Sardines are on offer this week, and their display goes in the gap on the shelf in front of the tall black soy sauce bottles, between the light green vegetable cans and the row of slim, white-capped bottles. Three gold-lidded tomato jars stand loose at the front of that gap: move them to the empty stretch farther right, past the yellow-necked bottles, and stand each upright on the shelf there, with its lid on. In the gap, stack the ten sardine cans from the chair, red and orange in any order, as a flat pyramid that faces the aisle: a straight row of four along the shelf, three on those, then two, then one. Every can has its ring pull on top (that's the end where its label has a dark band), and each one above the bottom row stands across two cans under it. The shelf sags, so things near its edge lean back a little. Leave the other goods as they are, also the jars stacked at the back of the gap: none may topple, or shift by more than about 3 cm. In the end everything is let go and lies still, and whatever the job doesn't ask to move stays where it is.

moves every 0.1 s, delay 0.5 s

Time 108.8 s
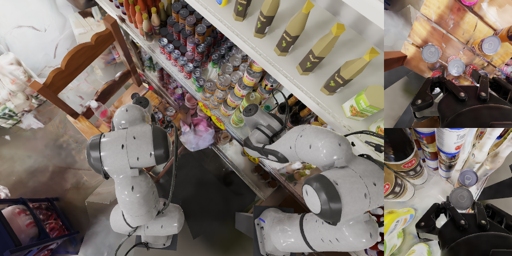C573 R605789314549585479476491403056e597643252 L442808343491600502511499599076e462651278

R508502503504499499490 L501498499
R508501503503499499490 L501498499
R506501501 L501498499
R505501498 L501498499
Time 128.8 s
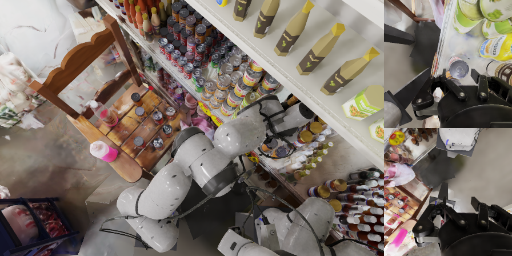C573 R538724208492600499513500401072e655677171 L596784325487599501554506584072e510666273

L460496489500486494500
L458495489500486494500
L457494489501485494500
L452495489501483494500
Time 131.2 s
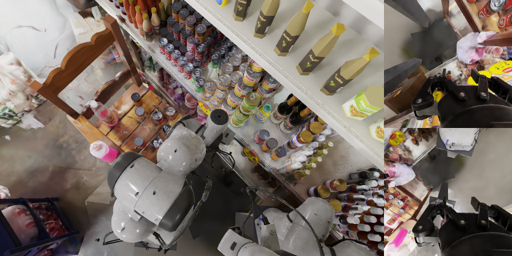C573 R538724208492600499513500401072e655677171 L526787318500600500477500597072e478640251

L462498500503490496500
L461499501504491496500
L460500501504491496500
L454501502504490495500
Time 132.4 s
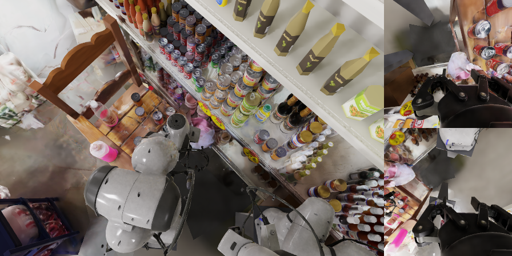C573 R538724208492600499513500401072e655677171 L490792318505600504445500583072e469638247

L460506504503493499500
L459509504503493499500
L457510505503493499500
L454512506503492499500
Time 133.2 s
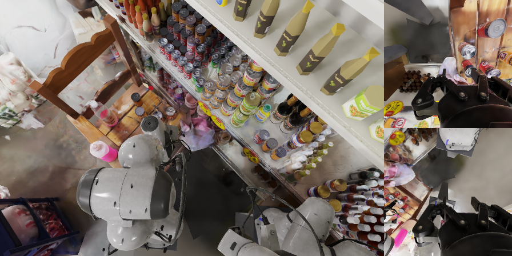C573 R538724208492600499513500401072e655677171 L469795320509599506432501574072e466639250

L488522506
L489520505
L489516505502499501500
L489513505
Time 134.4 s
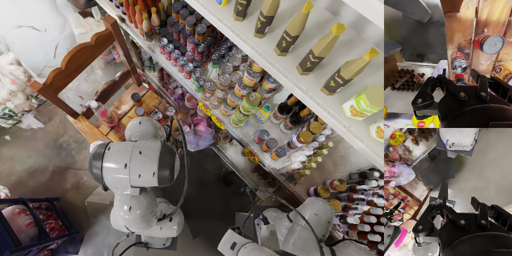C573 R538724208492600499513500401072e655677171 L457807321511599508426503568072e467645267

L493500501
L494500501
L496500501
L498500501
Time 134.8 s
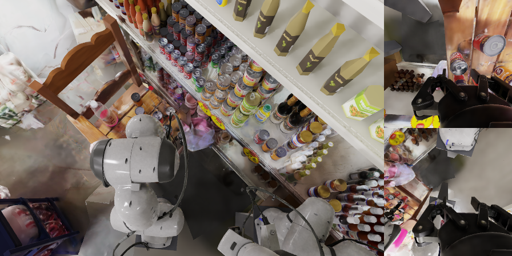C573 R538724208492600499513500401072e655677171 L456809321511599508426503568072e467646270

hold
hold
hold
L502510500
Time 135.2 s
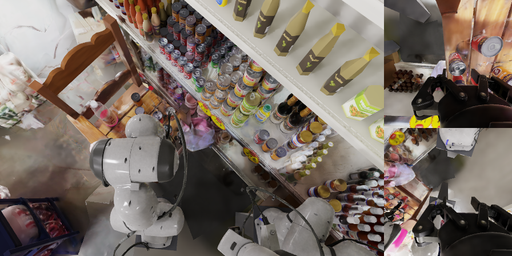C573 R538724208492600499513500401072e655677171 L455808321510599510426501567072e467646270

L503519501
L504528502
L503534503
L502534505
L501532506
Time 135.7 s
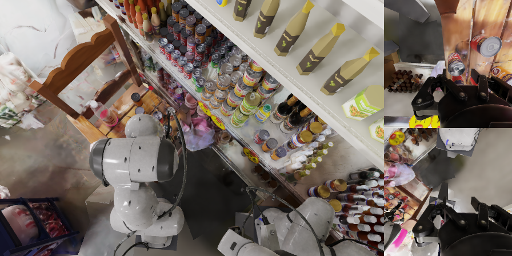C573 R538724208492600499513500401072e655677171 L455809322510599510426500567072e466647271

L499523506
L498514506
L497506505
L497501504
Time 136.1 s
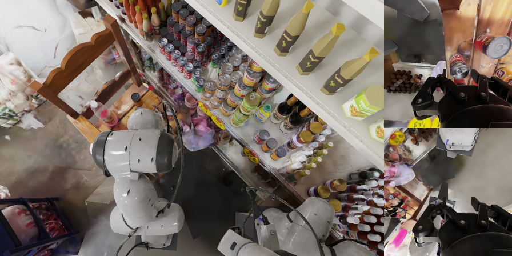C573 R538724208492600499513500401072e655677171 L456815321510599510426500567072e465651277

L498498502
L498498502
L499498501
L499498501
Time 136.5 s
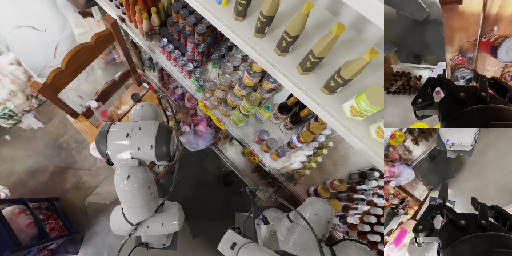C573 R538724208492600499513500401072e655677171 L457822322510599509426501567072e464657285

hold
hold
L500499500500500500460
L500499500500500500460
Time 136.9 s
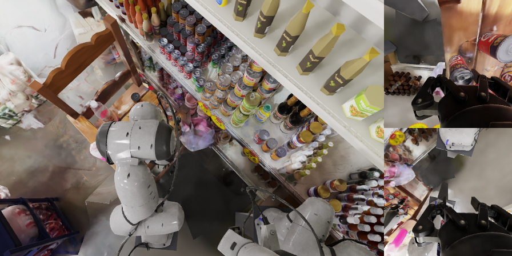C573 R538724208492600499513500401072e655677171 L457822322510599510426501567072e464657285

L500499500500500500460
L500499500500500500460
L501496499500500500460
L501496499500500500460
L501496499500500500460
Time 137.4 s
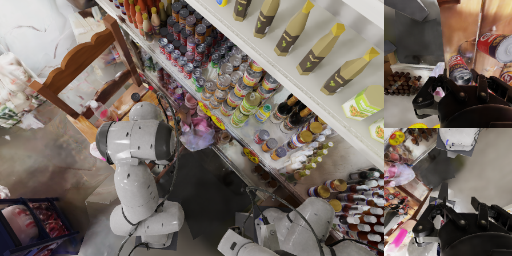C573 R538724208492600499513500401072e655677171 L456822322509599510426500567058e464657285

L500496499
L500496499
L500496499
L500496498
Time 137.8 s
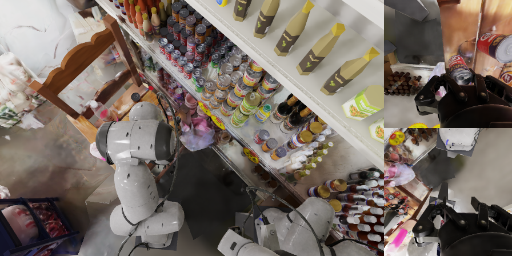C573 R538724208492600499513500401072e655677171 L456822323509599510426500567056e464657285

L500489498
L500483498
L501468498
L501455498
L503448496
L506444493
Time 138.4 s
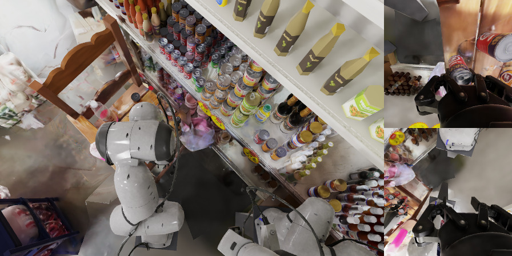C573 R538724208492600499513500401072e655677171 L456821323509599510426500568056e464656283

L508459491500498497490
L508474490499498497490
L507489491499499497490
L505497494
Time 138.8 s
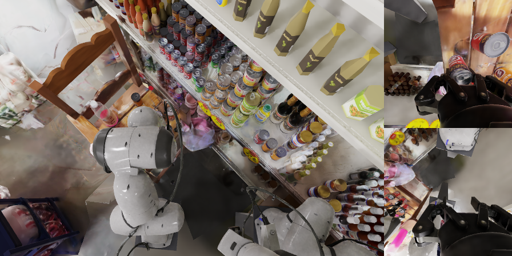C573 R538724208492600499513500401072e655677171 L455814324507599510427499568056e465651277

L503501497
L503501499
L502501501
L501500502
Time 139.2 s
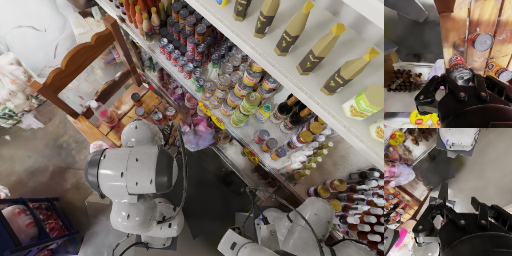C573 R538724208492600499513500401072e655677171 L455802323508599511426498567056e466643263

L501500503
L500500504
L500500504
L500500503
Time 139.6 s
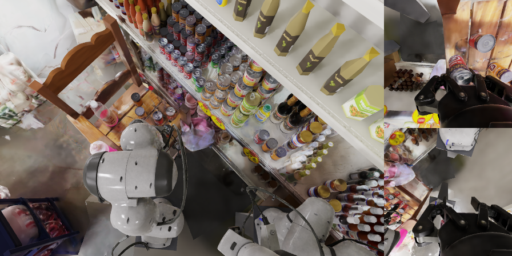C573 R538724208492600499513500401072e655677171 L456801322509599510426500567056e466642261

hold
hold
hold
hold
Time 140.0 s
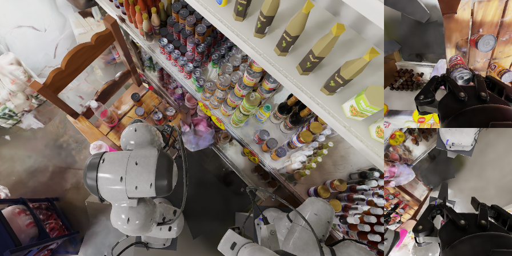C573 R538724208492600499513500401072e655677171 L457801322509599510426500567056e466642261

L512497500500496501490
L526492500500493501490
L538488501500490501490
L544483500500489502490
L545481498501488502490
L532483496502490501490
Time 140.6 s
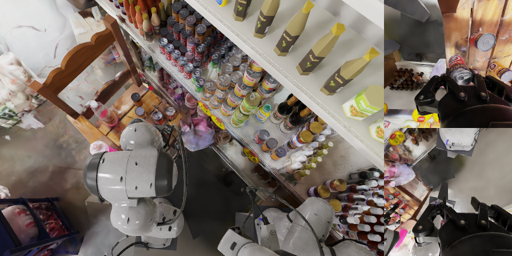C573 R538724208492600499513500401072e655677171 L457801323510599510426500567056e466642260

L532482496503490501490
L533482496502489501490
L538481498502488501490
L533483498502490500490
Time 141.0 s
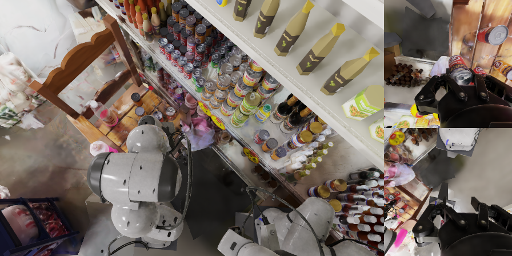C573 R538724208492600499513500401072e655677171 L468799324508599508420501560056e469641258

L535483497502490500490
L539483496501490500490
L544481497501489500490
L538483498500491500490
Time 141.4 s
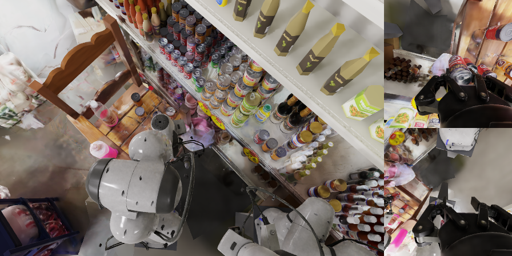C573 R538724208492600499513500401072e655677171 L479795324505599509414500551056e469640253

L539482500500491501490
L540482502500490501490
L545481503501489501490
L538484502501491501490
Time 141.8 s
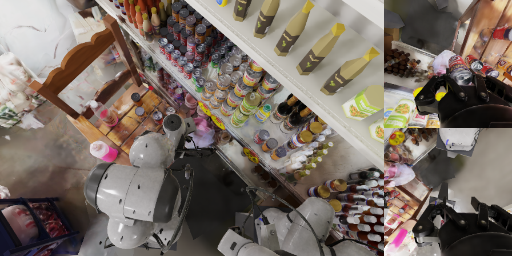C573 R538724208492600499513500401072e655677171 L491791324503599511408499539056e469639249

L539485502501491501490
L541486502501489501490
L545486503501488501490
L539488503500491501490
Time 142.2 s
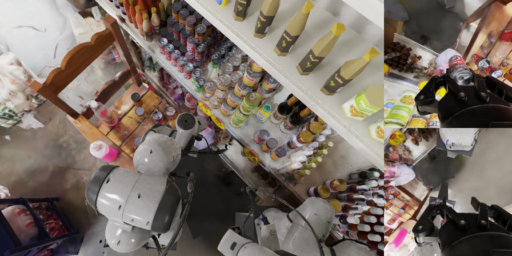C573 R538724208492600499513500401072e655677171 L502787324501599511404498529056e470638247

L541491503500490501490
L543494504500489502490
L548496505500487502490
L542499505500490501490
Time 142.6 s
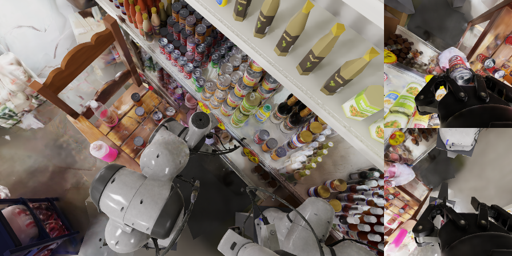C573 R538724208492600499513500401072e655677171 L512783324500599511402498520056e472638246

L544501505500489501490
L546503506500488502490
L550503506500486502490
L544503505500489501490
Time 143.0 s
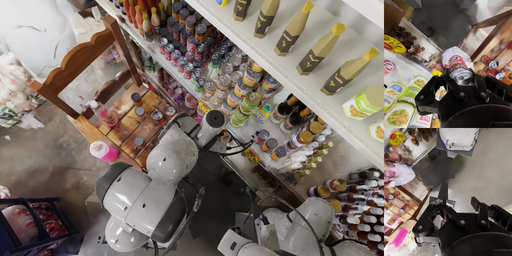C573 R538724208492600499513500401072e655677171 L525779324497599511400497506056e475638246

L546505505499488501490
L547507506499487501490
L551508506500485502490
L544508506500489502490
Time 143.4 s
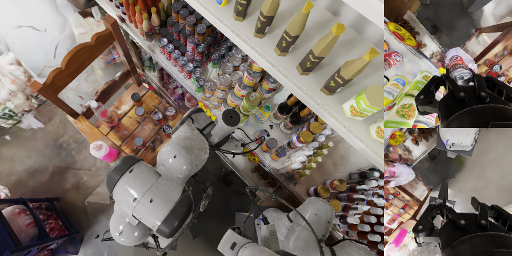C573 R538724208492600499513500401072e655677171 L535778325495599511400496495056e479640249

L546510507500490501490
L548511509500490501490
L549512511500489501490
L552513515500492501490
